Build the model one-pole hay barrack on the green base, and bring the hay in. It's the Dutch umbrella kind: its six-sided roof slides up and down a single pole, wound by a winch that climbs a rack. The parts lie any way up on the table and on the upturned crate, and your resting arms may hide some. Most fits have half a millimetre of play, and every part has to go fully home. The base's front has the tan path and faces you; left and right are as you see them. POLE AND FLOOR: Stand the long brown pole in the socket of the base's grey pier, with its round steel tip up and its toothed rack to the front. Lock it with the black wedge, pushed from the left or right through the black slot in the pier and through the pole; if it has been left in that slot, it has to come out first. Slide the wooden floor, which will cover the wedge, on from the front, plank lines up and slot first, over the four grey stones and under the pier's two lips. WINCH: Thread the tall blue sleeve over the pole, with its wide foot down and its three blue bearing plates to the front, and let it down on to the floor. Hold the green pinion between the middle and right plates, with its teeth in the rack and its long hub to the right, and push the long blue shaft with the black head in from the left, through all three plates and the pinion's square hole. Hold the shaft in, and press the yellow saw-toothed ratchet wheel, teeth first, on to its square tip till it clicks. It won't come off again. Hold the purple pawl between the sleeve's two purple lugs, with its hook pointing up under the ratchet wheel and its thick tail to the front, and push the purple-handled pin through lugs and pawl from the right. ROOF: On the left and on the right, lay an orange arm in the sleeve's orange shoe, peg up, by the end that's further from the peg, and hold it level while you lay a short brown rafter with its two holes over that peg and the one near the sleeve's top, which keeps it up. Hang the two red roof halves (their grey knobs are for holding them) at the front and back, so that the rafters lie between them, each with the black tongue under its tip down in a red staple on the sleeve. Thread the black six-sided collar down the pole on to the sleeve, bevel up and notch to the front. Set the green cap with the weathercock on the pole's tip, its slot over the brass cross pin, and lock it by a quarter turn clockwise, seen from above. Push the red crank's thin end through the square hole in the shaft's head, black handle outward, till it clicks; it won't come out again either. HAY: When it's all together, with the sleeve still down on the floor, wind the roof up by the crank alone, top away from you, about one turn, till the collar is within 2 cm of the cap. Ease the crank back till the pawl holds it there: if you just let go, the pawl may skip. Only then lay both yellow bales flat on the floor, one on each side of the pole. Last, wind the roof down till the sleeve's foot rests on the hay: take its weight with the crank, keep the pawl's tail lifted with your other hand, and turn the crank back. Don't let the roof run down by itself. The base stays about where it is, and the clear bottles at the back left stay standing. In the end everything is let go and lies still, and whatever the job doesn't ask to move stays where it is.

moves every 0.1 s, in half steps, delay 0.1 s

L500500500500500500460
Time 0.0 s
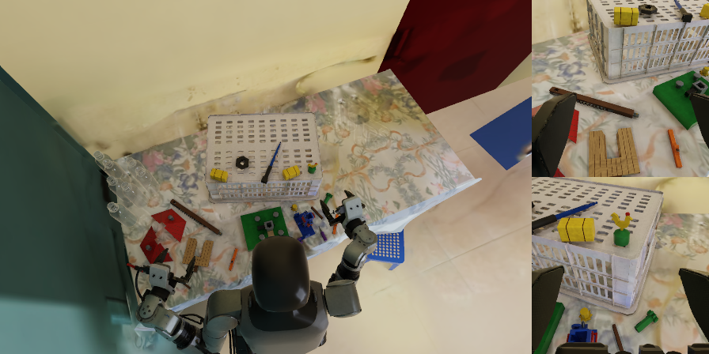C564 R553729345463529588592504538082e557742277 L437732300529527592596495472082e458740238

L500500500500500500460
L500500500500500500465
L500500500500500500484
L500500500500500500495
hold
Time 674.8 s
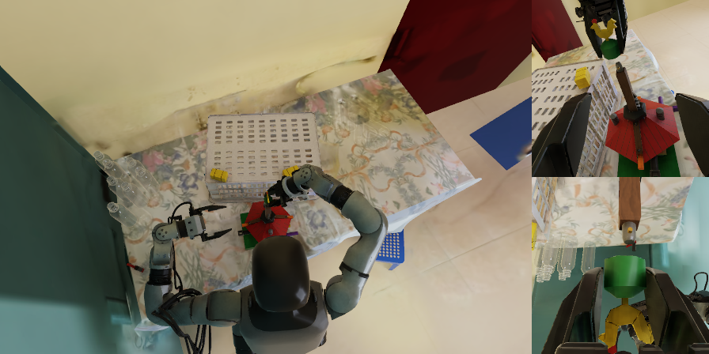C564 R499720336435576489517500402026e560675307 L473715321594516529523529407060e431720262

hold
R501506498497498503490e501508503
R500518494495492509490e506520506
R499522491494490513490e510526509
R497510495497494510490e507516504
R497498497500496506490
R498494499
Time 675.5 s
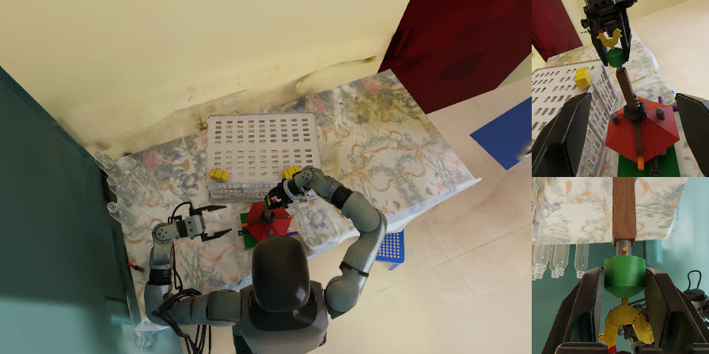C564 R499723335433572484521498402026e560678308 L473715321594516529523529407060e431720262

R498496499
hold
hold
R498502499
R498506499
R500508500
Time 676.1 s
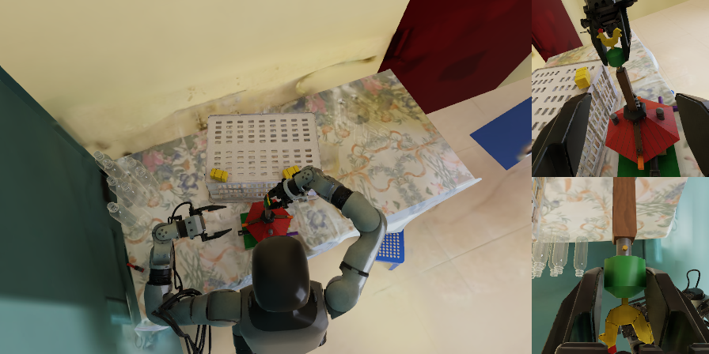C564 R499723334432572483522498402026e560678308 L473715321594516529523529407060e431720262

R499508497
R499510497499502502490
R499512497e492490500
R499512497e490490499
R501512498
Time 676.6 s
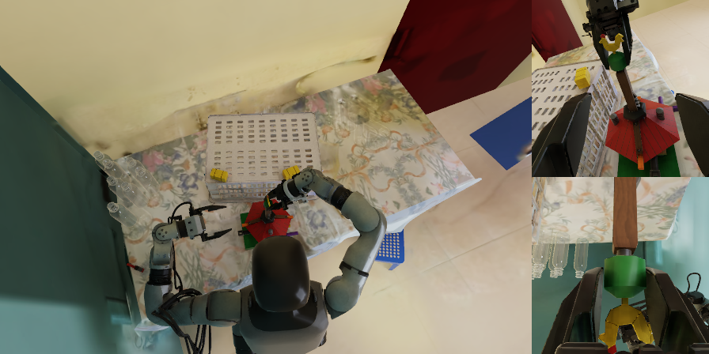C564 R499725334432572484522500402026e560678308 L473715321594516529523529407060e431720262

R501512498
R501512498
R501510498
R499506496
R501504498
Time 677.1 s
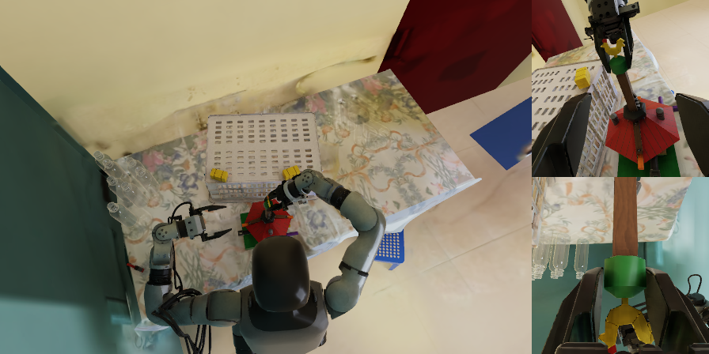C564 R499727335432571484522499402026e560678308 L473715321594516529523529407060e431720262

R501504498
R501504498
R501504498
R501504498
R501504498
R501504498
R501504498
R501504498
R501504498
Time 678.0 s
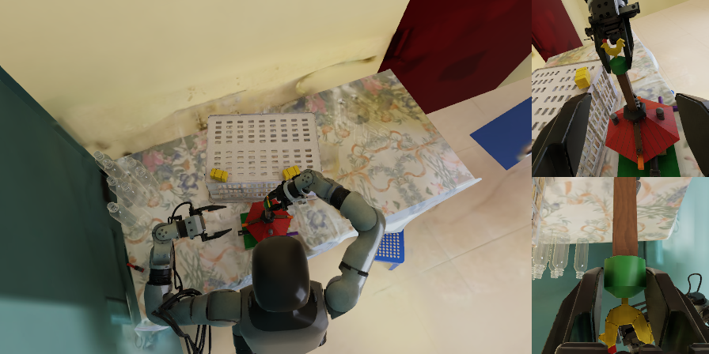C564 R499727334431571484521499402026e560677308 L473715321594516529523529407060e431720262

R501504498
R501504498498508499490
R500504500498516499490
R502504501499526497490
R502506501501532496490
R502506501501534498490
R502506501499534497490
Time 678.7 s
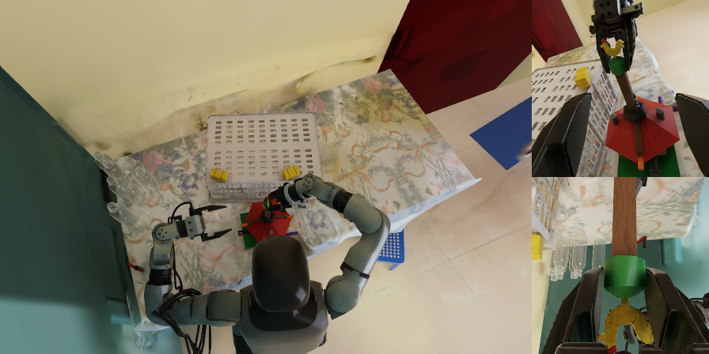C564 R498727335429570498503500400026e562676306 L473715321594516529523529407060e431720262

R502506501499536497490
R503506499497536497490
R503506499497536497490
R503506499497534497490
R505506497499534497490
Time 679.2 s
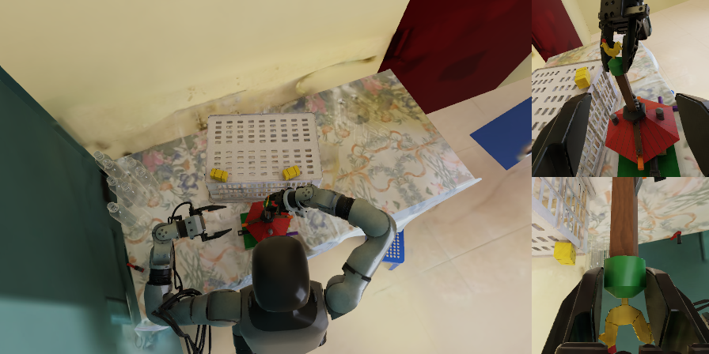C564 R498727336431571517476500403026e564673304 L473715321594516529523529407060e431720262

R505506497499534497490
R505506497497534497490
R505506497497536497490
R505506497497536497490
R504506495497534497490
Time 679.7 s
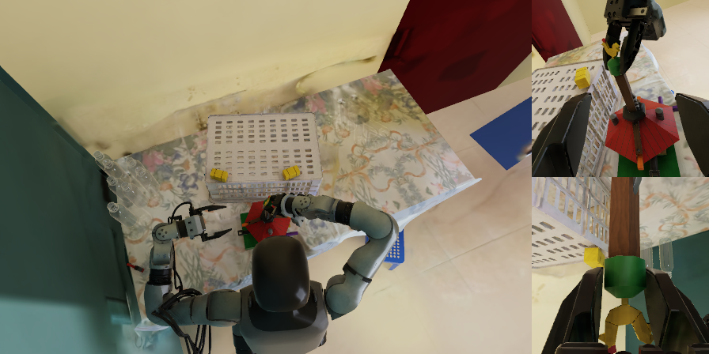C564 R499727337439571535450500413026e564672303 L473715321594516529523529407060e431720262

R504506495497534497490
R504506495497534497490
R504506495497534497490
R506506495499534497490
R504506495499534497490
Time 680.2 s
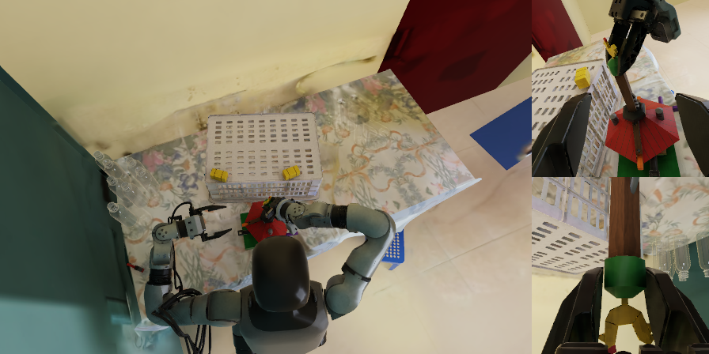C564 R499727337451571550429500430026e562671304 L473715321594516529523529407060e431720262

R504506495498534499490
R506506495496534499490
R506506495496534499490
R506506495496534499490
R506506495496534499490
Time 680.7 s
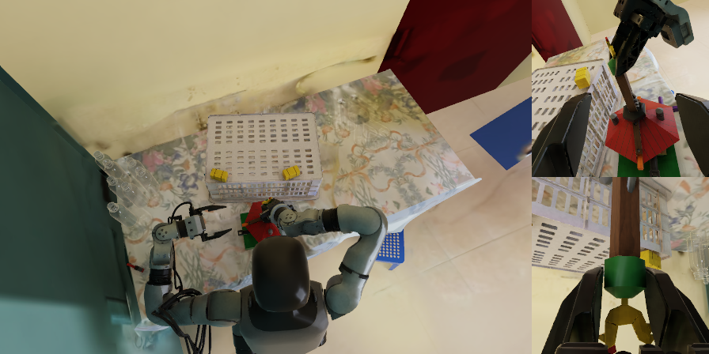C564 R500727338466571561413501451026e557672306 L473715321594516529523529407060e431720262

R506506495496536499490
R506508495498536499490
R506506495497536501490
R506506495496534501490
R506506495496530499490
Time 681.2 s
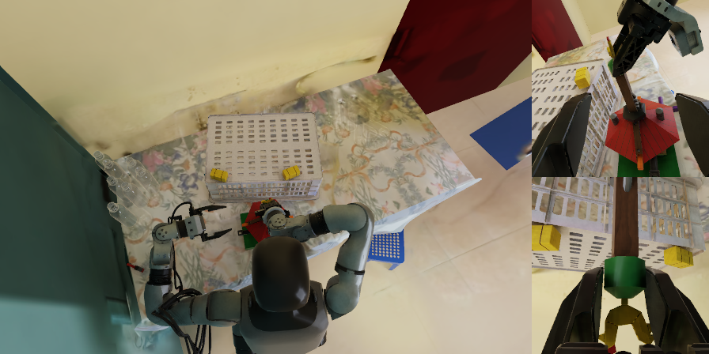C564 R500727338484571568403501476026e550673308 L473715321594516529523529407060e431720262

R506506495496526499490
R506508495498514499490
R503506497498506499490
R503506497
R502508494
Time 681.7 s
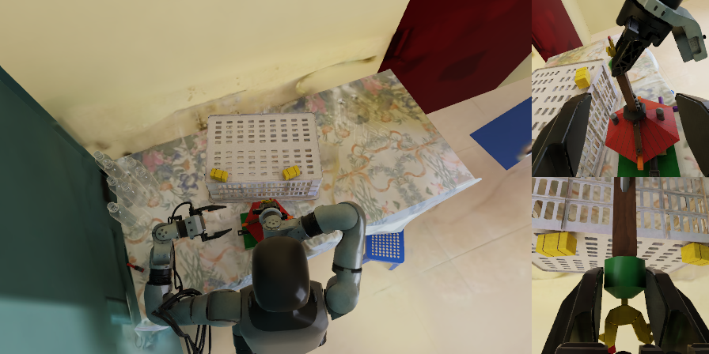C564 R501727338491571569401500487026e546673309 L473715321594516529523529407060e431720262

R502508494
R501508496
R501506496
R501506496
R502508494
R502506494
R501506496
R501506496
R502508494
R501506496496498499519
R501506496496498499519
